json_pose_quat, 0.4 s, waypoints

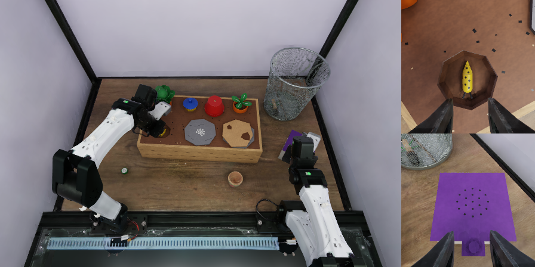R 235 -374 141, 68 -40 -62, -50 -86 1, 30. L 329 169 156, 31 -21 -93, -56 -83 0, 30. Camera -177 4 938, 53 0 -85, -1 -100 0
{"right": {"position": [0.235, -0.374, 0.141], "rotation": [0.116, 0.869, -0.234, 0.420], "gripper": 0.030}, "left": {"position": [0.329, 0.169, 0.156], "rotation": [0.056, 0.939, -0.288, 0.179], "gripper": 0.030}}

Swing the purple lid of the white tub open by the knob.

{"right": {"position": [0.232, -0.375, 0.109], "rotation": [0.122, 0.866, -0.243, 0.421]}, "left": {"position": [0.345, 0.164, 0.137], "rotation": [0.054, 0.933, -0.280, 0.218]}}
